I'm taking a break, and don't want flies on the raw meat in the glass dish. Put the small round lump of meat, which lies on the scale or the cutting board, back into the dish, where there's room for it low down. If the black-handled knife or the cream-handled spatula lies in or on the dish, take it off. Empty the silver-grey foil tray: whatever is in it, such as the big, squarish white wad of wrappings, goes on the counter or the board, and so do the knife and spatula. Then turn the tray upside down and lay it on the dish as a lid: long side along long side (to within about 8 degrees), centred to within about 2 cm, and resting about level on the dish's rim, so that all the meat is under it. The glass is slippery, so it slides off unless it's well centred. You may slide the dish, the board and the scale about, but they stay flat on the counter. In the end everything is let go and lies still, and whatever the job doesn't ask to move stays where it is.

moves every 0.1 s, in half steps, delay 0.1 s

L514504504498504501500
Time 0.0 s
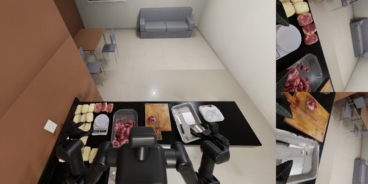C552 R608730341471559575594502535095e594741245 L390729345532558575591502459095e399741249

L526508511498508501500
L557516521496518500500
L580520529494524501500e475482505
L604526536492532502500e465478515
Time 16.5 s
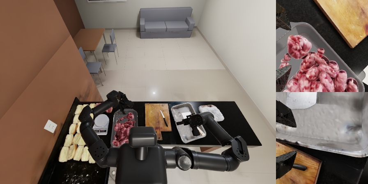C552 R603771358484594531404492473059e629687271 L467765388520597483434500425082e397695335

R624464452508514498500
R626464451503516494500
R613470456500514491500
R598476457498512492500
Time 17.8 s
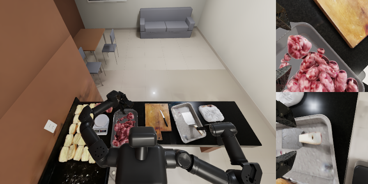C552 R638764345495594535401500485059e627688251 L467765388520597483434500425082e397695335

R500550516
R497564524498502501500
R495566523
R494556522
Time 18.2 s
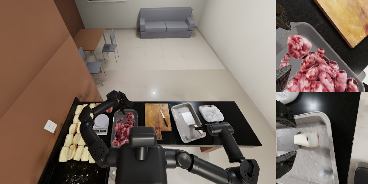C552 R638775349495594534401500486059e628689255 L467765388520597483434500425082e397695335

R496538514
R498524508
R499510507502500499460
R499502503502500499460
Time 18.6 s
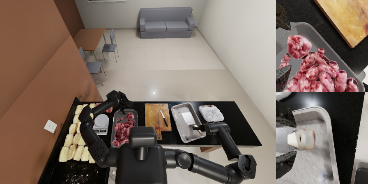C552 R638780351495594534401500486054e628689257 L467765388520597483434500425082e397695335

R498498501500500500460e501492502
R498498501500500500465e502490503
R501500502500500500473
R501500502500500500473
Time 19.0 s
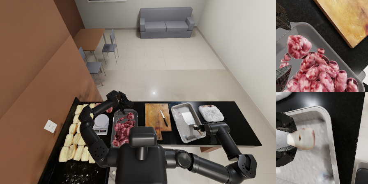C552 R638779351495594534401500486028e628688257 L467765388520597483434500425082e397695335

R500500500500500500473
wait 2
R503484501
R504468500500502500490
R522442499505512502490
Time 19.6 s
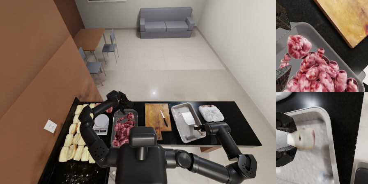C552 R638777350496594533401500487028e628688257 L467765388520597483434500425082e397695335

R539422497508520502490
R575416491513536502490
R595418486516548505490
R621442474513560507490
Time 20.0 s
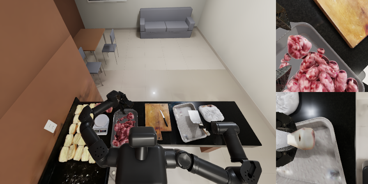C552 R653762346503592540401497515028e627688253 L467765388520597483434500425082e397695335

R629462469510566506490e501494497
R635484464503568505490e505484513
R640502455496568505490
R635522455493566504490
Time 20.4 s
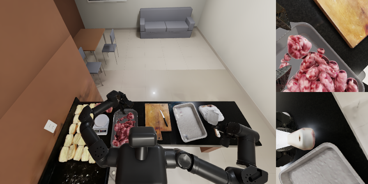C552 R677759339517592536416494555028e628688255 L467765388520597483434500425082e397695335

R628530459490564503490
R609544462489556501490
R595552470490548499490
R565560473490532499490
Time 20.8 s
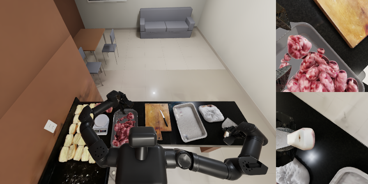C552 R702769331528594521448497585028e630686268 L467765388520597483434500425082e397695335

R547560478490522499490
R523552487493512499490
R515542490495504498490
R505530493
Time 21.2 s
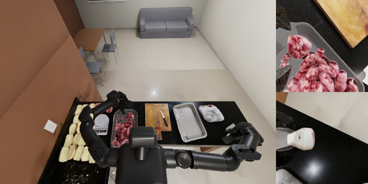C552 R706777330530594516454499589028e630685275 L467765388520597483434500425082e397695335

R505520493
R503510496499502498533
R502504499499502498533
R499502498500500500530
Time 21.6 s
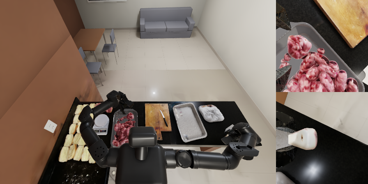C552 R707780329531594515455500589045e630686277 L467765388520597483434500425082e397695335

R501500497500500500515
R501500497500500500505
hold
hold
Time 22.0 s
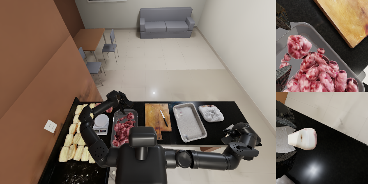C552 R707780329531594515455500589059e630686276 L467765388520597483434500425082e397695335

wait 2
R497486499
R495470498
R488438500503502501500
R482414501504502503500
R466402505510502506500
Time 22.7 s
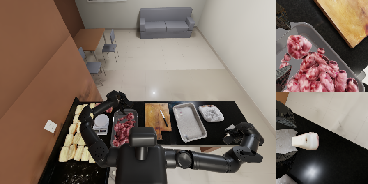C552 R704770327530595513455502589059e630686270 L467765388520597483434500425082e397695335

R449400503512504509500
R424422499515506515491
R409442496517508518491
R391474485516510521492
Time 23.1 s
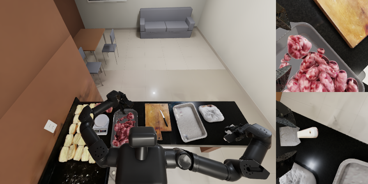C552 R686753327520596521460488591053e627689255 L467765388520597483434500425082e397695335

R378496483515510524500
R369524479515508526500
R368542477515510526500
R372558475515510526500
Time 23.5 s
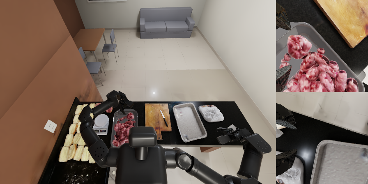C552 R661757324504595531470471591051e619698237 L467765388520597483434500425082e397695335

R373566481516510525500
R391566485514508522500e437564444
R406564488511506519500e443562459
R439546497508506514500
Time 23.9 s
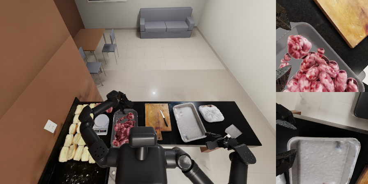C552 R642768321494592539479461590051e610706227 L467765388520597483434500425082e397695335

R461532499505504509500
R482516501
R491506500
hold
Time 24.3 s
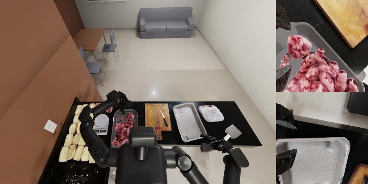C552 R637772321491591540482459589051e605710224 L467765388520597483434500425082e397695335

hold
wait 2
R499514507
R500526512
R496546523503500501500
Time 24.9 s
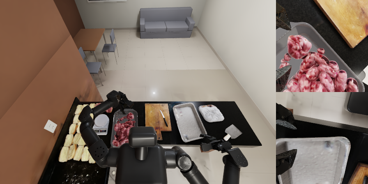C552 R637775322491591541482459589051e605712225 L467765388520597483434500425082e397695335

R495562532
R492564532
R491554530
R496536521
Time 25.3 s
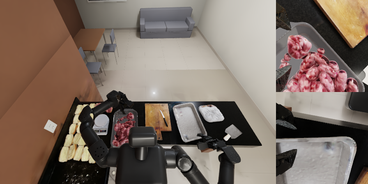C552 R636788328491591542482457589051e606716229 L467765388520597483434500425082e397695335

R496520514
R499508507500500500460
R500502504500500500460
R503500501500500500460
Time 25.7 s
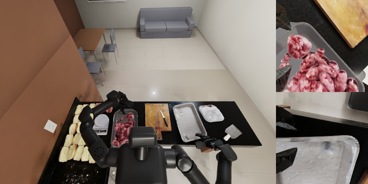C552 R635790329491590542482457589019e606718230 L467765388520597483434500425082e397695335

R503500501500500500474
R500500500500498500488
R500498500500498500490
R500498500502500499491
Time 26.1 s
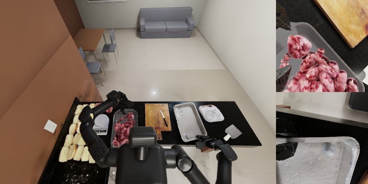C552 R635790329491591541481458589010e606718230 L467765388520597483434500425082e397695335

R500500500502500499491
hold
hold
hold
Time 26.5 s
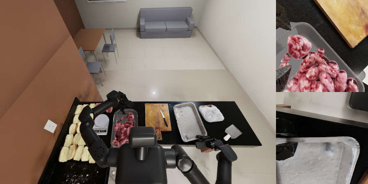C552 R635790329491590542481457588010e606717230 L467765388520597483434500425082e397695335

R500494500 L504498500503500498500
R500488500 L511496499505502497500
R500476500 L526492497509504491500
R498470501 L537488496513504486500
R488462502 L557482491518506479500
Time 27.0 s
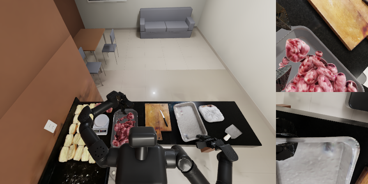C552 R635786329491590542482457588010e606717230 L471763388525596488433509426082e395695333

R477458504498498501491 L576476488523510471500
R462452505498494505491 L593466483529512466500
R454446507498494505491 L605460479533514461500
R450436509500494504491 L614454471536516457500e483540473
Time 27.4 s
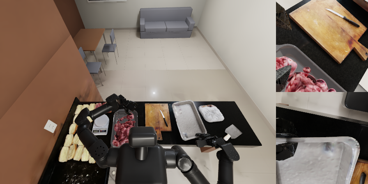C552 R628776330487590541481457588010e607714228 L490756387548588506434540436082e391698329

R449430510501494506491 L615452468538516456500e491548475
R450428509501494506491 L617450463537518455500
R451426511500492504491 L612450459537518455500
R449424512500492504491 L611448457538516456500
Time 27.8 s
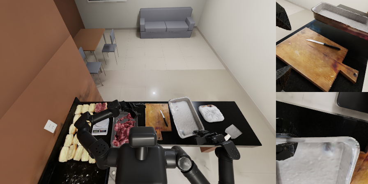C552 R618761332480589541479456587010e608711227 L513744382575563522447575461082e390706326

R449426512500492504491 L610448451536516457500
R447428511500494504491 L608448447534518458500e532566496
R446428514500494504491 L603454447532516459500e542572497
R451436511500492504491 L590464460524512464500
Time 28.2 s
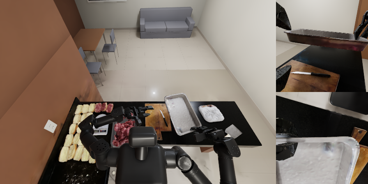C552 R607746335475588540478455586010e610709229 L535732374592530526471595489082e395715326

R457444510502492503491 L577476469518510474500
R470460508 L553492484511506487500
R481474506501498502491 L536500491503504494500
R490488503e507486501 L516502500
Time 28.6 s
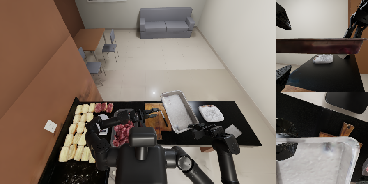C552 R600738336471587539476454586010e612707230 L546729370596516524483599500082e401722327

R497494504e504488500 L506502499
hold
L503502496
L503502496
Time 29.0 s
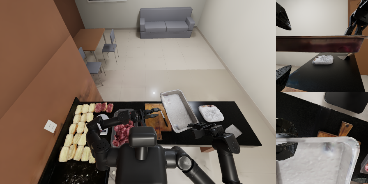C552 R600737336471587539476454585010e613705231 L547729371596516523484599499082e403722328

hold
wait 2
L511500503
L522500506
L541498512
